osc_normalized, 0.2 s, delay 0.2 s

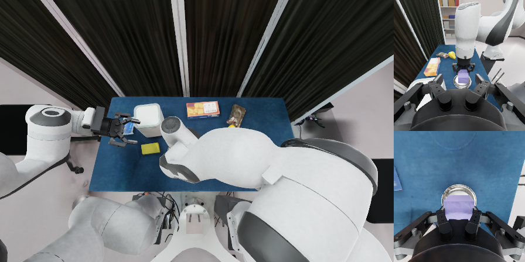R 316 115 79, 0 1 -100, -100 -8 0, 60. L 329 283 265, 6 -87 -48, -100 -8 1, 85. Camera 118 15 875, 36 1 -93, 7 -100 1

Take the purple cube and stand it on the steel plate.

[-0.001, 0.001, -0.022, 0.000, 0.000, 0.000, -0.15, 0.000, 0.000, 0.000, 0.000, 0.000, 0.000, -1.00]
